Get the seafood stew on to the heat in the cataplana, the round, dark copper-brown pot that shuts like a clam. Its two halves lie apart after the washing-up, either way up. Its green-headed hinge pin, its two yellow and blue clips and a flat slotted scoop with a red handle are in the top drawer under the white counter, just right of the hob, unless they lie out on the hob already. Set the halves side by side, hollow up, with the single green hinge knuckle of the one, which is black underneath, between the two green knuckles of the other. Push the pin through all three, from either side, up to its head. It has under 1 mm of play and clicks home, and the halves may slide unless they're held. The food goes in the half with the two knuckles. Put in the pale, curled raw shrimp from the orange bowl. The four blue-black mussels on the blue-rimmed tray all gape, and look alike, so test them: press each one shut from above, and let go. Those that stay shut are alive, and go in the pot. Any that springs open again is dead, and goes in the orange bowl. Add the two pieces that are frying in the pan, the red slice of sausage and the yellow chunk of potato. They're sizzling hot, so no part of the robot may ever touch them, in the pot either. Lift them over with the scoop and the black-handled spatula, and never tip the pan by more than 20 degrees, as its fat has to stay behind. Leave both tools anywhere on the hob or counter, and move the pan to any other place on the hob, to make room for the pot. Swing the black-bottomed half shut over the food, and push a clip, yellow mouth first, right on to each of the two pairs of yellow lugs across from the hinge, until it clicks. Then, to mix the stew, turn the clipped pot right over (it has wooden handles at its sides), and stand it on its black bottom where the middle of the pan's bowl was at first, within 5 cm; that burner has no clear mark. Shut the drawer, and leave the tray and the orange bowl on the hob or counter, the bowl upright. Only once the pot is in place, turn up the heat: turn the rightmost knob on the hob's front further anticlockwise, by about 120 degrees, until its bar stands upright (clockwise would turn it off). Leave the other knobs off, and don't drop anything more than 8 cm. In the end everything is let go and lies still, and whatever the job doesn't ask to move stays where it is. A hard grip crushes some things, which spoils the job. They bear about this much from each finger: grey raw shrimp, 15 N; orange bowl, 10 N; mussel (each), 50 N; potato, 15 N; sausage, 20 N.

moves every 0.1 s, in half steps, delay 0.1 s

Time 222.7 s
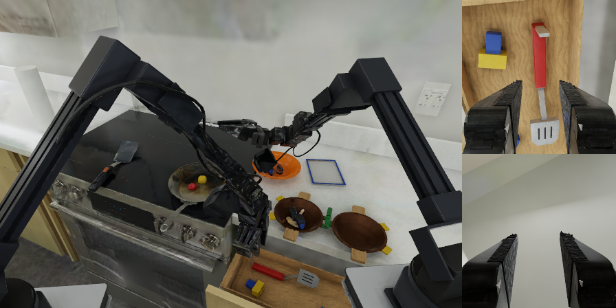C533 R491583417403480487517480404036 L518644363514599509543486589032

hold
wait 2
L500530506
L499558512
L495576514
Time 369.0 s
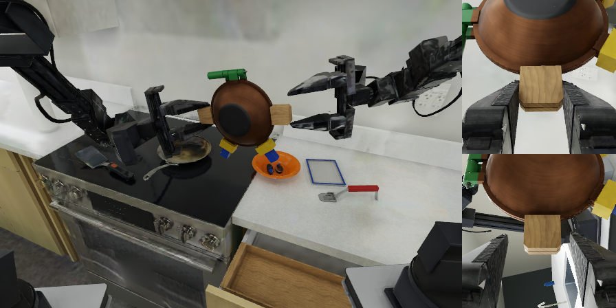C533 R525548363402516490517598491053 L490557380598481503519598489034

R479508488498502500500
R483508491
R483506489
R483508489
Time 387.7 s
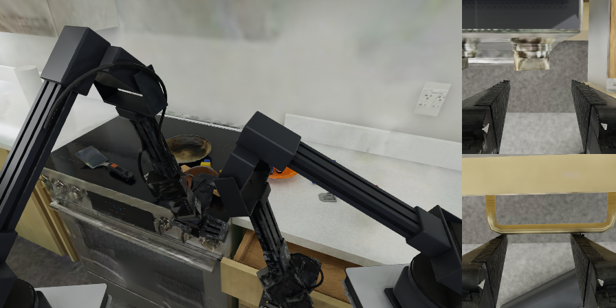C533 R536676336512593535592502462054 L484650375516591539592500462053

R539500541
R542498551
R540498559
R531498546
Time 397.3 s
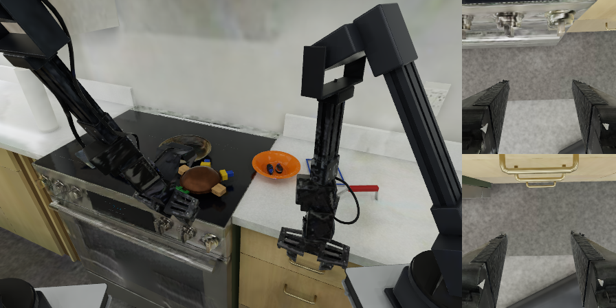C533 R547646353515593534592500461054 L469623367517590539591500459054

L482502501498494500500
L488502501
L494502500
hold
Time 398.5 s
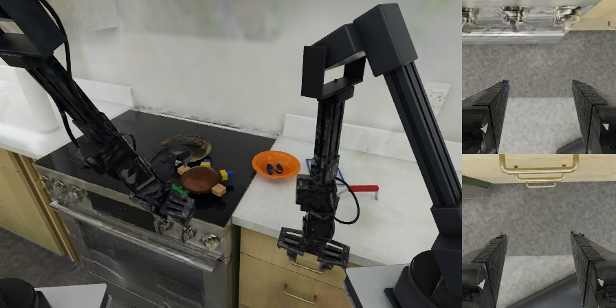C533 R547646353515593534592500461054 L467623367516591539592500461054

hold
hold
hold
hold
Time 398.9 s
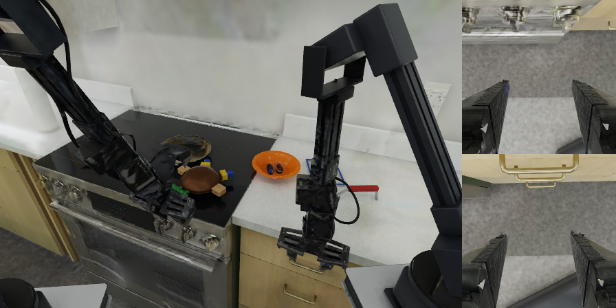C533 R547646353515593534592500461054 L467623367516591539592500461054

hold
hold
hold
hold
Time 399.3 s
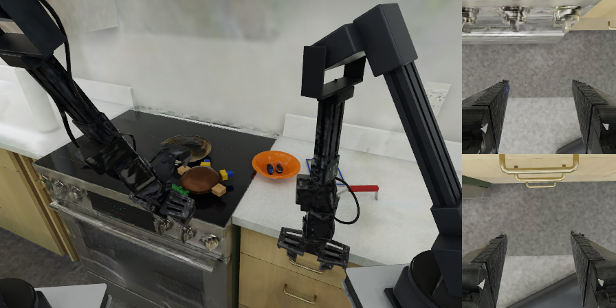C533 R547646353515593534592500461054 L467623367516591539592500461054

done
